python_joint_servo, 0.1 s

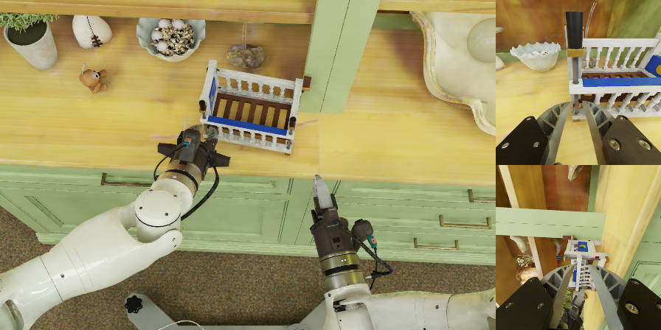R joints -26 -37 -46 -110 -160 -43 77, 463 -165 90, 98 18 -1, 0 -4 -100, 22. L joints 46 -50 -13 -97 -72 8 41, 598 66 59, 87 -20 -45, -22 -97 0, 18. Camera 85 -26 1048, 40 0 -92, 0 -100 0
right.servo_j([-0.448, -0.644, -0.796, -1.913, -2.798, -0.748, 1.348])
right.gripper.move(0.022)
left.servo_j([0.796, -0.872, -0.229, -1.685, -1.264, 0.132, 0.718])
left.gripper.move(0.018)

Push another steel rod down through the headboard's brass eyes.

left.servo_j([0.796, -0.870, -0.228, -1.686, -1.258, 0.125, 0.718])
left.gripper.move(0.000)
